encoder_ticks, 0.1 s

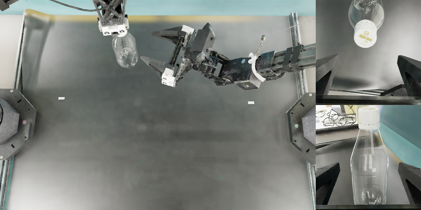R joints -20 21 37 1 -58 0, 182 28 161, 34 94 -1, 94 -34 0, 67. L joints 29 12 -15 0 95 20, 205 108 249, -1 3 -100, -99 -16 0, 68. Camera -160 -2 823, 27 1 -96, 2 -100 -1
1823,2291,2473,2059,1390,2051,67,2382,2185,1873,2047,3125,2280,68

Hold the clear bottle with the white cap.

1823,2290,2473,2059,1390,2052,67,2382,2183,1878,2048,3121,2280,68
